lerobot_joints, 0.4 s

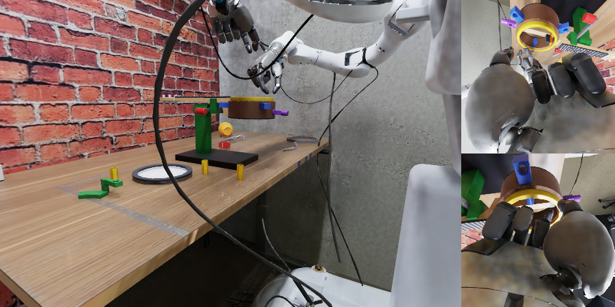R joints -16 -56 -41 -112 5 26 58, 400 -27 255, -26 13 -96, -60 -80 5, 16, tips -61 -150 227, -58 -171 225, -30 -140 134, -6 -137 139, 10 -146 127. L joints 47 64 -6 -118 -18 -23 -56, 386 138 367, -26 -38 -89, 81 -58 1, 22, tips -57 155 217, -56 185 217, -28 153 120, -7 157 116, 12 161 110. Camera 28 820 242, 52 -83 -22, -85 -53 0
{"right_j1.pos": -15.6, "right_j2.pos": -55.6, "right_j3.pos": -40.9, "right_j4.pos": -111.6, "right_j5.pos": 4.7, "right_j6.pos": 25.9, "right_j7.pos": 57.7, "right_grip.pos": 16, "right_thumb_x.pos": -61.2, "right_thumb_y.pos": -149.6, "right_thumb_z.pos": 226.6, "right_index_x.pos": -58.0, "right_index_y.pos": -171.1, "right_index_z.pos": 224.6, "right_middle_x.pos": -29.6, "right_middle_y.pos": -139.7, "right_middle_z.pos": 134.4, "right_ring_x.pos": -6.0, "right_ring_y.pos": -137.0, "right_ring_z.pos": 139.4, "right_little_x.pos": 9.6, "right_little_y.pos": -146.5, "right_little_z.pos": 127.1, "left_j1.pos": 47.0, "left_j2.pos": 64.1, "left_j3.pos": -6.3, "left_j4.pos": -118.5, "left_j5.pos": -17.5, "left_j6.pos": -22.5, "left_j7.pos": -55.7, "left_grip.pos": 23, "left_thumb_x.pos": -57.5, "left_thumb_y.pos": 154.8, "left_thumb_z.pos": 216.7, "left_index_x.pos": -56.2, "left_index_y.pos": 185.1, "left_index_z.pos": 217.3, "left_middle_x.pos": -28.0, "left_middle_y.pos": 153.2, "left_middle_z.pos": 119.7, "left_ring_x.pos": -7.5, "left_ring_y.pos": 157.1, "left_ring_z.pos": 116.3, "left_little_x.pos": 11.9, "left_little_y.pos": 161.2, "left_little_z.pos": 110.0}

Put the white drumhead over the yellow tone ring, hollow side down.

{"right_j1.pos": -14.0, "right_j2.pos": -56.2, "right_j3.pos": -40.8, "right_j4.pos": -112.6, "right_j5.pos": 6.2, "right_j6.pos": 24.7, "right_j7.pos": 58.4, "right_grip.pos": 19, "right_thumb_x.pos": -61.1, "right_thumb_y.pos": -149.7, "right_thumb_z.pos": 226.5, "right_index_x.pos": -57.9, "right_index_y.pos": -170.9, "right_index_z.pos": 224.5, "right_middle_x.pos": -29.6, "right_middle_y.pos": -139.8, "right_middle_z.pos": 134.2, "right_ring_x.pos": -6.0, "right_ring_y.pos": -137.0, "right_ring_z.pos": 139.4, "right_little_x.pos": 9.6, "right_little_y.pos": -146.5, "right_little_z.pos": 127.1, "left_j1.pos": 47.0, "left_j2.pos": 64.1, "left_j3.pos": -6.3, "left_j4.pos": -118.5, "left_j5.pos": -17.5, "left_j6.pos": -22.5, "left_j7.pos": -55.7, "left_grip.pos": 25, "left_thumb_x.pos": -57.4, "left_thumb_y.pos": 155.4, "left_thumb_z.pos": 216.5, "left_index_x.pos": -56.1, "left_index_y.pos": 184.9, "left_index_z.pos": 217.2, "left_middle_x.pos": -28.0, "left_middle_y.pos": 153.3, "left_middle_z.pos": 119.7, "left_ring_x.pos": -7.5, "left_ring_y.pos": 157.0, "left_ring_z.pos": 116.3, "left_little_x.pos": 11.9, "left_little_y.pos": 161.2, "left_little_z.pos": 110.0}
